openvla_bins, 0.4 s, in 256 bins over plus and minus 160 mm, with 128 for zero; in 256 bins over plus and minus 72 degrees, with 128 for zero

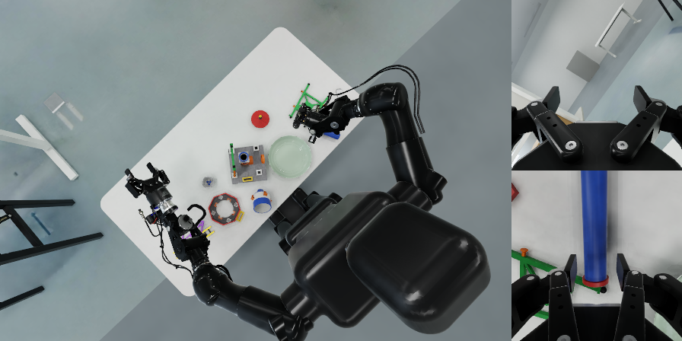R 272 -185 1146, 23 -8 97, -37 92 16, 46. L -418 -15 919, -60 -80 8, 45 -25 85, 88. Camera 1173, -1 -10 -99

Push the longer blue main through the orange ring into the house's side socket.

128 127 131 129 129 128 133 128 128 128 128 128 128 255
